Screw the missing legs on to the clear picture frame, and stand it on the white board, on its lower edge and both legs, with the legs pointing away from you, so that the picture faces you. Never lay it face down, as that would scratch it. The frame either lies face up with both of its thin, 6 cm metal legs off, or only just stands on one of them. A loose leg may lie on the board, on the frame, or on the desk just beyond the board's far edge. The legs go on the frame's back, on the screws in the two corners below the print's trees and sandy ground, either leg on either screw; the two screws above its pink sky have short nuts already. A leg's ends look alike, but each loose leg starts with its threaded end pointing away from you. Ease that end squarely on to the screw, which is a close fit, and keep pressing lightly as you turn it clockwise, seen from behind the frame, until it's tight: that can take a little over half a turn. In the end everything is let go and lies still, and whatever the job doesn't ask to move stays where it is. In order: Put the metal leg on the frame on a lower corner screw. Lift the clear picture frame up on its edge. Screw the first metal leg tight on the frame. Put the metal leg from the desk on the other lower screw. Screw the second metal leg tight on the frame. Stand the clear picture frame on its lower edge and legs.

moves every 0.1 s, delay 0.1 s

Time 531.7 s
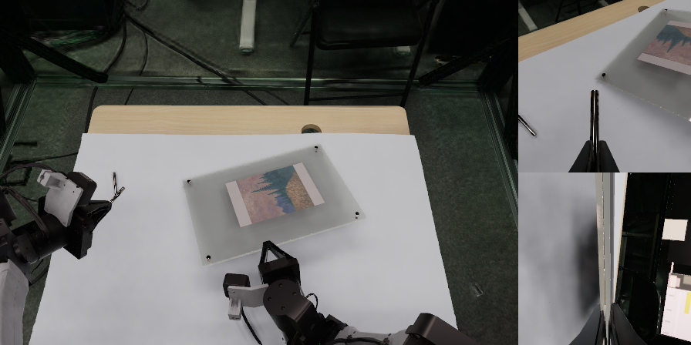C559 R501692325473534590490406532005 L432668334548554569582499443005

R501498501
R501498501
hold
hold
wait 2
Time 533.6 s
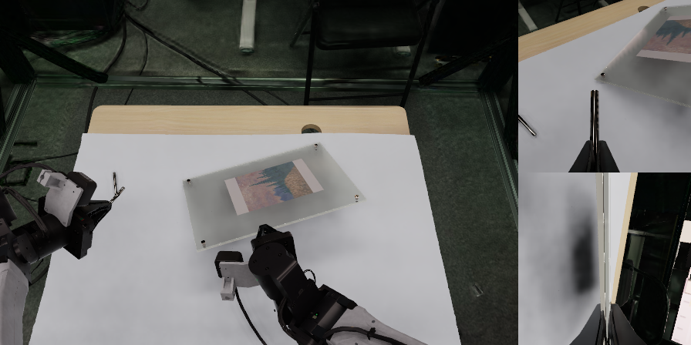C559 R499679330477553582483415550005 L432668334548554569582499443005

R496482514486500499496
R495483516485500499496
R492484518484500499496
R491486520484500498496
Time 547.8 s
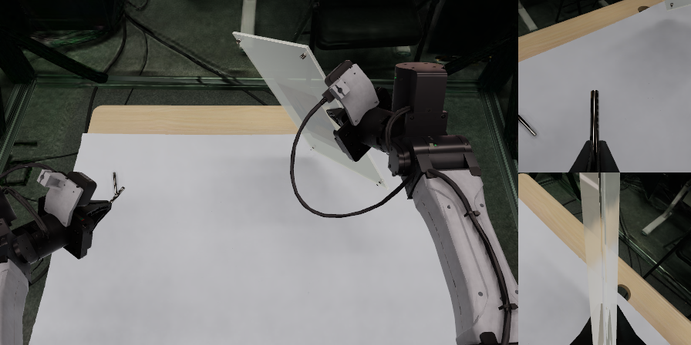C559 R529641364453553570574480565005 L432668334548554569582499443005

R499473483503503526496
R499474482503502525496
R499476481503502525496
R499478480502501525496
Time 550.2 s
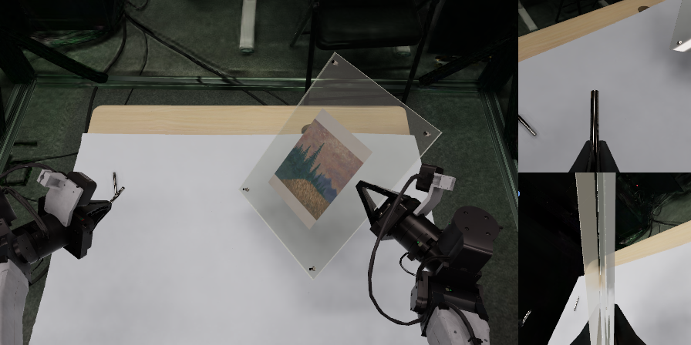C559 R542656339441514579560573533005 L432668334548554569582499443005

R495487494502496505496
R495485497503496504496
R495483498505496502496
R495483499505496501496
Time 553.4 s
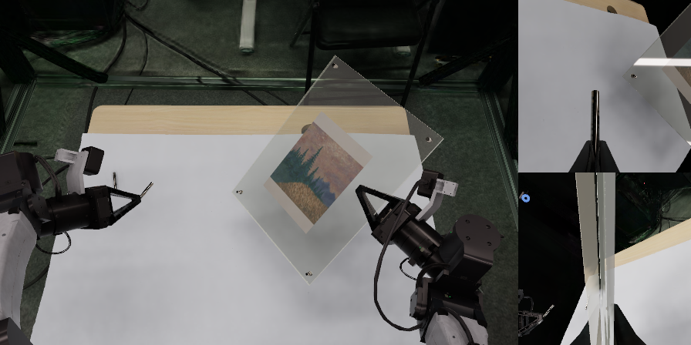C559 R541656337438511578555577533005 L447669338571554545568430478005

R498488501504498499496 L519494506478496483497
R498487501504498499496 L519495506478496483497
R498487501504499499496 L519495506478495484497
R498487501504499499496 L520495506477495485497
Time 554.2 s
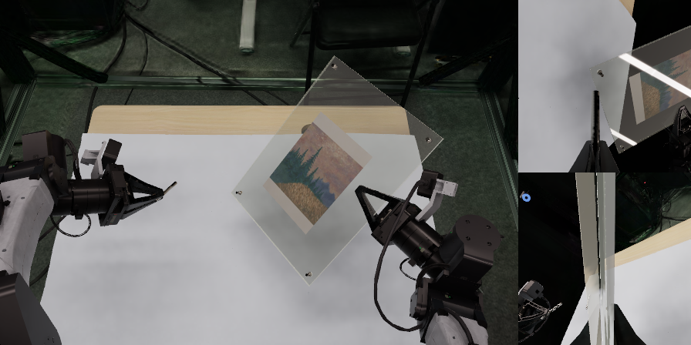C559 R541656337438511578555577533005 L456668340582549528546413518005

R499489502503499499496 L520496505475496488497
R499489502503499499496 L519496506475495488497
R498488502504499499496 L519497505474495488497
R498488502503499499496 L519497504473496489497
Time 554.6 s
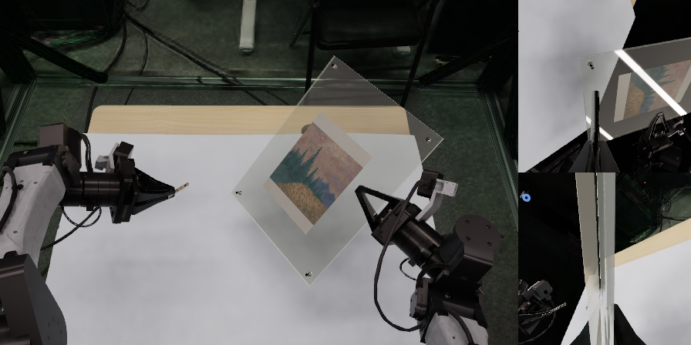C559 R541656337438511578555577533005 L461668341586546520535416541005

R499489502503499499496 L520497504473496489497
R499488502504499499496 L520497505474496490497
R499489502503499499496 L519497505473496491497
R499489502503499499496 L519498504473496491497
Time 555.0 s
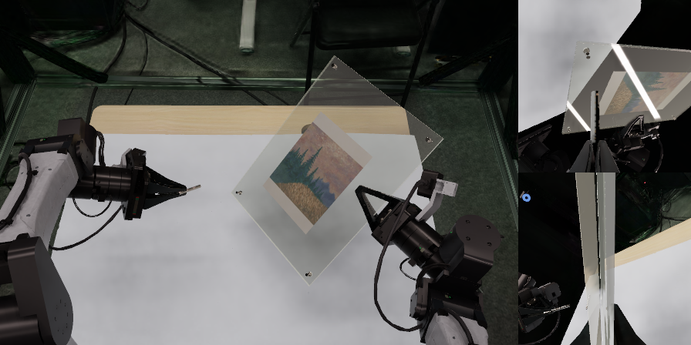C559 R541656337438511578555577533005 L467668341590543512526427563005

R499489502503499499496 L520502506476496492497
R499489502503499499496 L520505507480497493497
R499489502503499499496 L518505507483497494497
R499489502503499499496 L513503507488498495497
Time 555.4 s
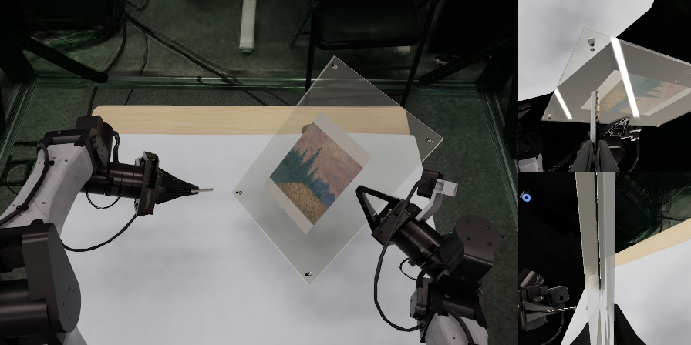C559 R541656337438511578555577533005 L472670342592539506520440578005

R498489502503499499496 L510503506491499496497
R499489502503499499496 L510505506495499497497
R499490502503499499496 L510506507497500498497
R499490502503499499496 L510507504495500498497
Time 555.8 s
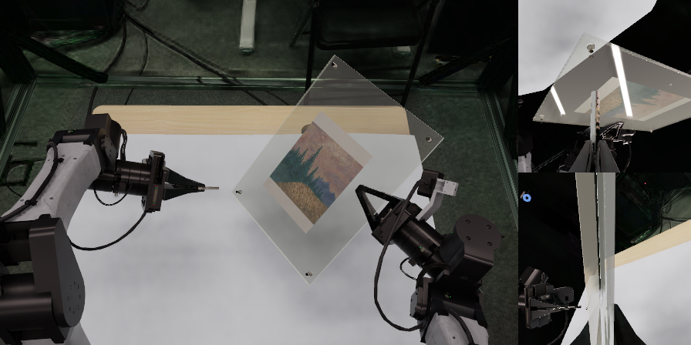C559 R541655337438511578555576533005 L474670344592538506519442580005

R499491502503499499496 L510509502495500498497
R499491502503499499496 L509511502495500498497
R499491502 L507510499494500498497
R499491502 L506510497493501498497
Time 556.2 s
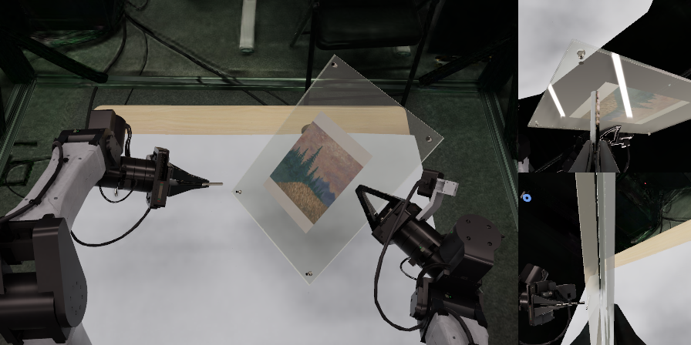C559 R541655337438511578555576533005 L475671345592538507518442579005

R499491502503499499496 L505509497494501498497
R500491502503499499496 L505509497495501498497
R500491502 L505507498496501498497
R499491502503499499496 L505507497496501498497
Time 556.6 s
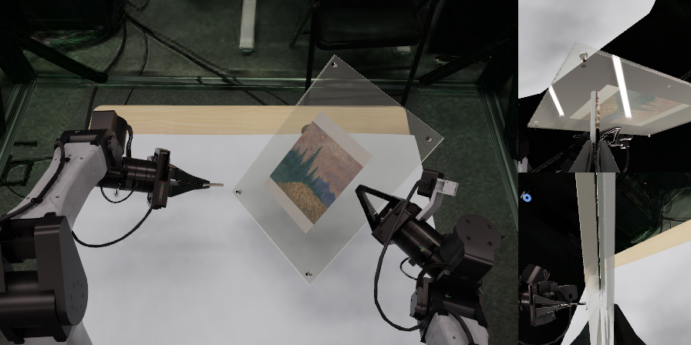C559 R541655337438510578555576534005 L475671346592538507518443580005

R499491502503499499496 L505507497496501498497
R499491502 L505507497495501498497
R499491502 L505507497495501498497
R499491502 L505507497495501498497
R500491502 L505507497496501498497
R500491502 L505507497496501498497
R499492502 L505507497496501498497
R499493501 L505507497495501498497
R500493501 L505507497495501498497
R500493501 L505507497495501498497
R499493501 L505506497496501498497
R499493501 L505507497496501498497
R500493501 L505507497496501498497
R500493501 L505507497495501498497
R500493501 L505507497495501498497
R499493501 L505507497496501498497
R499493501 L505507497496501498497
R499493501 L505507497495501498497
R500493502 L505507497495501498497
R500493502 L505507497496501498497
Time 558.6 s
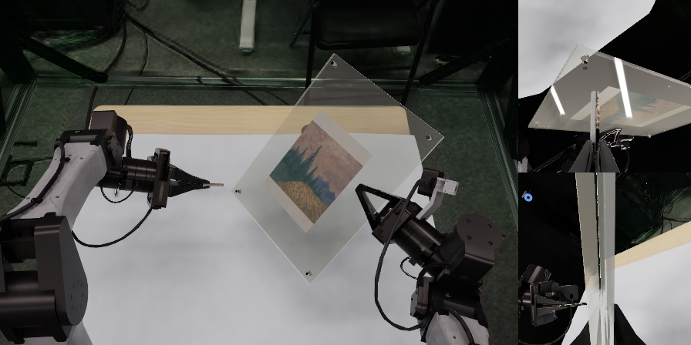C559 R541654337438510578555576535005 L475671346592538507518443580005

R500494501 L505506497496501498497
R499496501 L505507497495501498497
R499497501 L505507497495501498497
R500497501 L505506497496501498497
R500497501 L505507498496501498497
R500497501 L505507497496501498497
R500497501 L505507497496501498497
R500497501 L505507497495501498497
R500497501 L505507497495501498497
R500497501 L505507497496501498497
R500497501 L505507497496501498497
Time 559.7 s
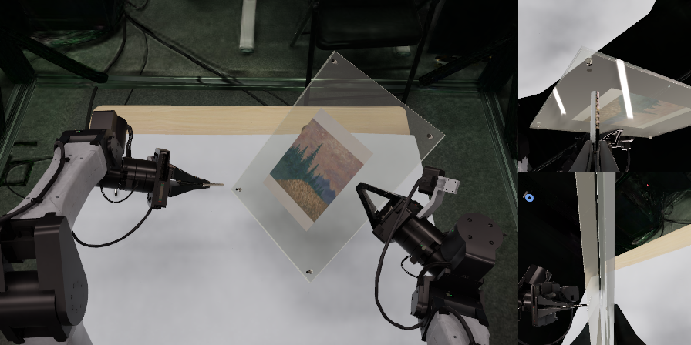C559 R541654337438509578555575535005 L475671346592538507518443580005

R500498501 L505507497495501498497
L505507497495501498497
L505507497496501498497
L505507497496501498497
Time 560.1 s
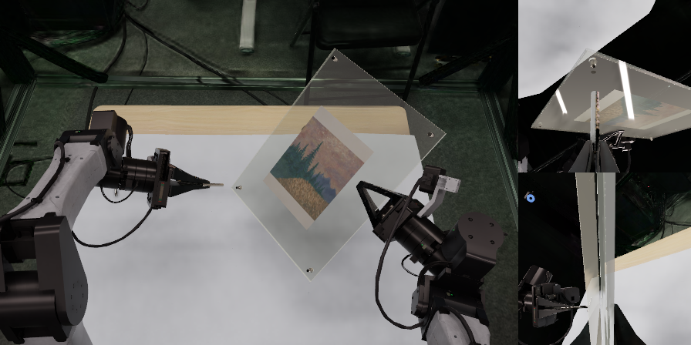C559 R541653337438509578556575536005 L476671346592538507518442580005

L505507497495501498497
L508508497495501498497
L511508498496501498497
L510508497495501498497
L510508496494501498497
L511508497494500498497
L513509498495500498497
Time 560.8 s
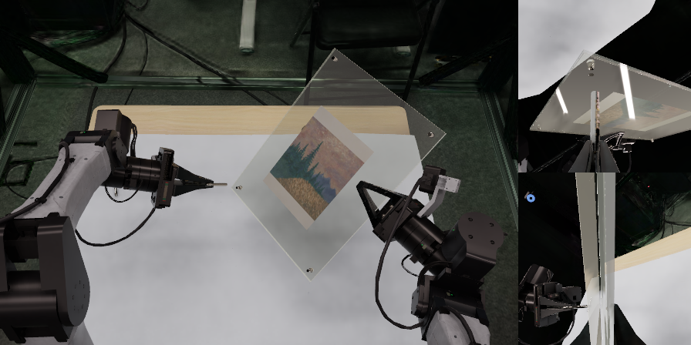C559 R541653337438509578556575536005 L477672347592538507518442579005

L513509496494500498497
L509506495494500498497
L506504495494501498497
L505503495495501498497
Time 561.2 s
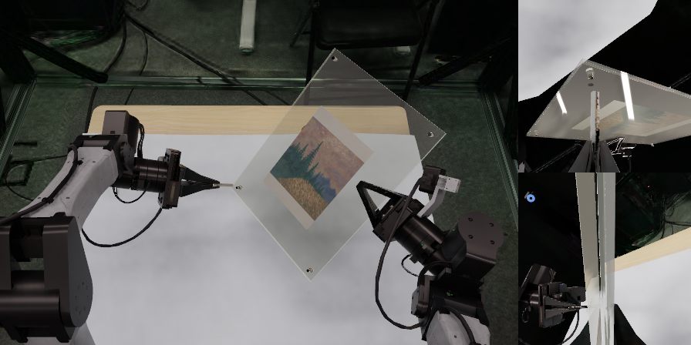C559 R541653337438509578556575536005 L479674347592538506518443580005

L505502496497501498497
L504502497497501498497
L504502496496501498497
L505502496497501498497
L505502497497501498497
L505502496497501498497
L504502496496501498497
L504502496496501498497
L505502496497501498497
L505502497497501498497
L504502496497501498497
L504502496497501498497
L504502496497501498497
L504502496497501498497
L504502496496501498497
L505502496497501498497
L505502497497501498497
L504502496497501498497
L504502496496501498497
L504502496497501498497
L504502497497501498497
L504502497497501498497
L504502497497501498497
L505502497497501498497
L505502497497501498497
L504502496497501498497
L504502496497501498497
L505502496497501498497
L504502496497501498497
L504502496496501498497
L504502496497501498497
L504502497497501498497
L504502496497501498497
L505502497497501498497
L504502497497501498497
L504502496497501498497
L505502496497501498497
L505502496497501498497
L505503496496501498497
L504503496496501498497
L504502496497501498497
L504502496497501498497
L504502496497501498497
L504503496497501498497
L505502496497501498497
L504502496497501498497
L504503496496501498497
L504503496497501498497
L505502496497501498497
L504503496497501498497
L506503495496501498497
L507504494496501498497
L508506493496501499497
L508506492497501499497
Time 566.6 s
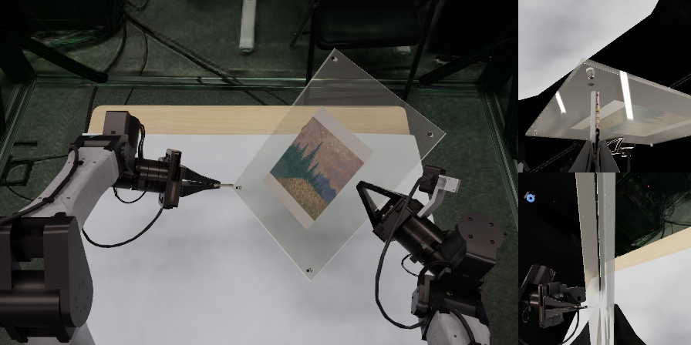C559 R541653337438509578556575536005 L480674347592538506518444581005

L507504493497501499497
L505502494497501499497
L504500495
L504500495
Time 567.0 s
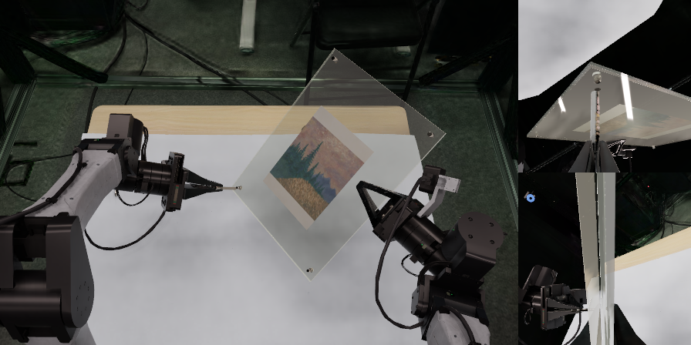C559 R541653337438509578556575536005 L481675346592538505518445581005

L504500495
L504500495
L504500495
L504500495
L503500495
L502499496
L501498498
L501498499
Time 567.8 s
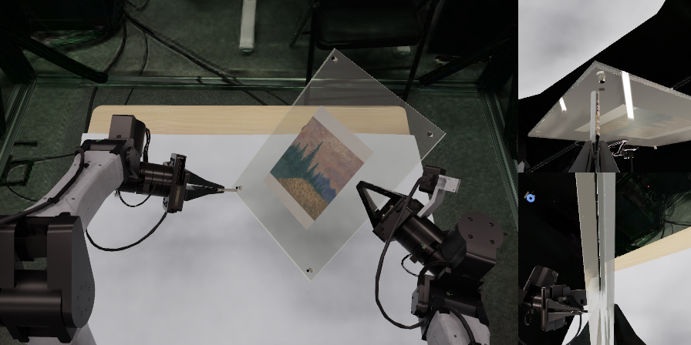C559 R541653337438509578556575536005 L482676345593537504518445582005

L501498499
L501498499
L501498499
L501498499
L501498499
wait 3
L499499500
L498498502
L497498503
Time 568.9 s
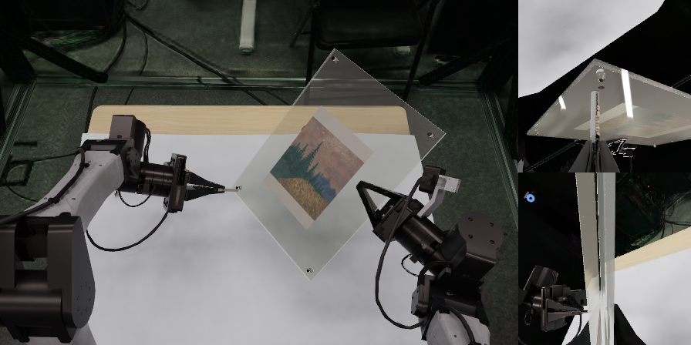C559 R541653337438509578556575536005 L482675345593537504518446582005

L496497505
L497497506
L497497508504500500497
L497497508504500500497
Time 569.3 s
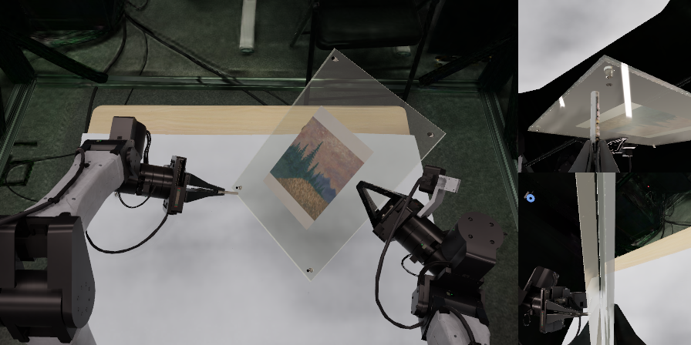C559 R541653337438509578556575536005 L482676344593537503518448584005

L497497508504500500497
L497497508504500500497
L497497508504500500497
L497497508504500500497
L498498507503500500497
L499501504
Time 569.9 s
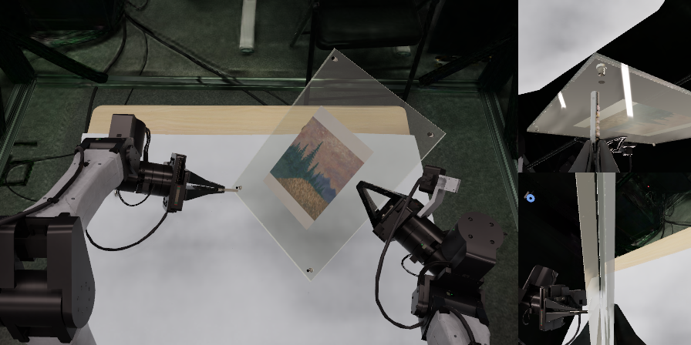C559 R541653337438509578556575536005 L482674345593537504518445582005

L499503503
L499503502
L499503502
L499503502
L498503502
L499503502
L499503502
L499504502
L499504502
L499504502
L499504503
L499505503
L500506504
L500506504
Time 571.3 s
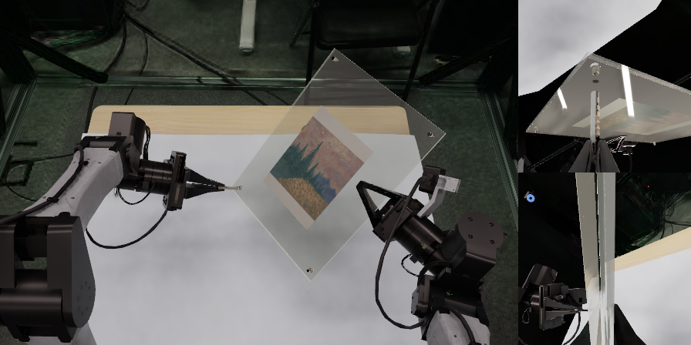C559 R541653337438509578556575536005 L482674345593537504519445581005

L501506503
L501506504
L501505503
L500505502
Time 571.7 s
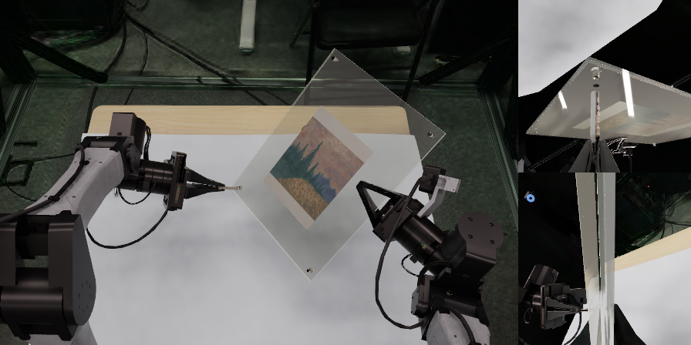C559 R541653337438509578556575536005 L482675346593537504519445581005

L500504502
L500504502
L501504502
L501504502
L500504502
L500504502
L500504502
L501504502
L501504502
L500504502
L500504502
L500504502
L500504502
L500504502
L501504502
L501504502
L500503502
L500503502
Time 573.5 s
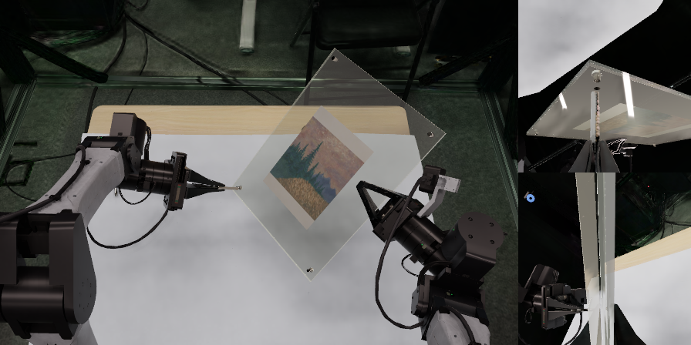C559 R541653338438509578556575536005 L482675346593537504518445582005

L500503501
L500503501
L500503501
L500503501
L500503501
L500503501
L500503501
L500502501
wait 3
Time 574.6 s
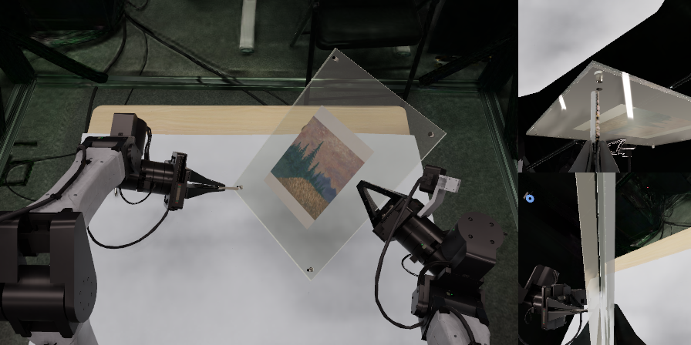C559 R541653338438509578556575536005 L482676346593537504518446582005

L500500501
L500501502
L500501502
L501501502
L501501501
L500500501
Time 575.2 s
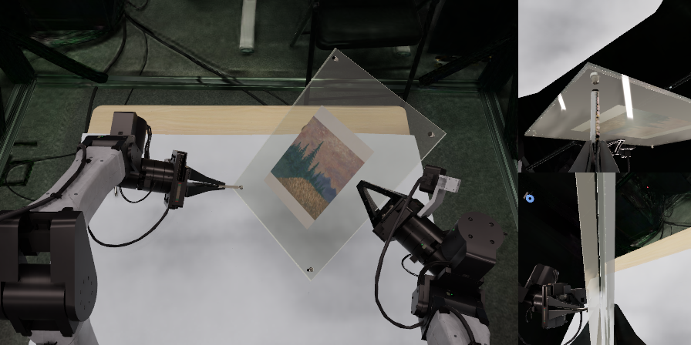C559 R542653338438509578556575536005 L482676347593537504518446582005

hold
hold
hold
hold
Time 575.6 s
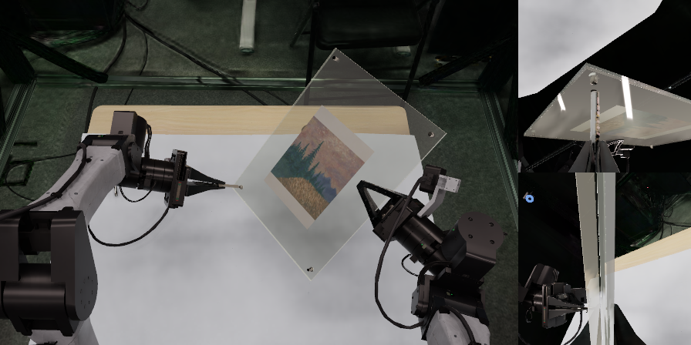C559 R542653338438509578556575536005 L482675348593537504518445582005

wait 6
L500501500
L500502500
L501502499
L501502499
L500503498
L500503498
L501503498
L501504498
L501504498
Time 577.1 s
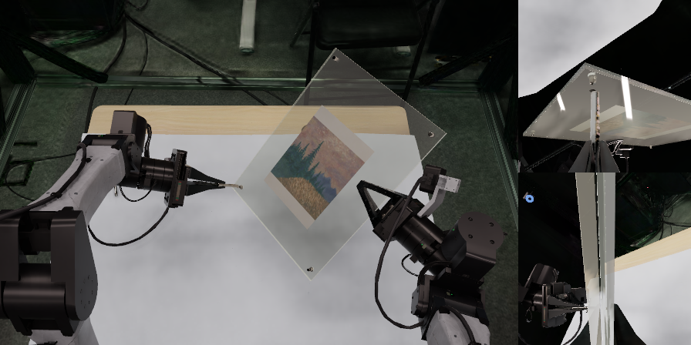C559 R542653338438509578556575536005 L482675348593536504518445582005

L501504497
L501504497
L501504497
L501504497
L501504497
L501504497
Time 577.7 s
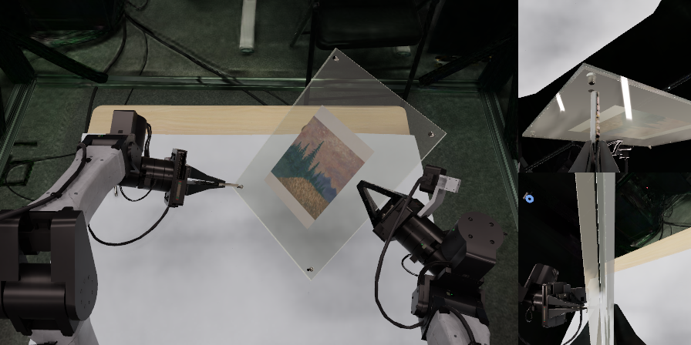C559 R542653338438509578556575536005 L482675348593536505517445582005

L501504496
L501504496
L500503496
L500503496
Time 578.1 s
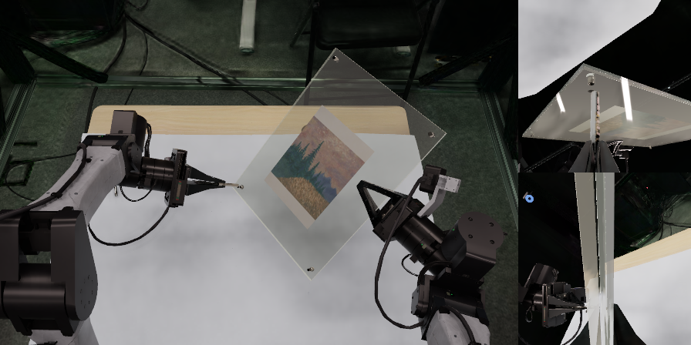C559 R542653338438509578556575536005 L482676348593536504517446582005

L501503496
L501503496
L500503496
L500502497
L501502497
L501502497
L501502497
L500502497
L501502497
L501502497
L501501497
L500501498
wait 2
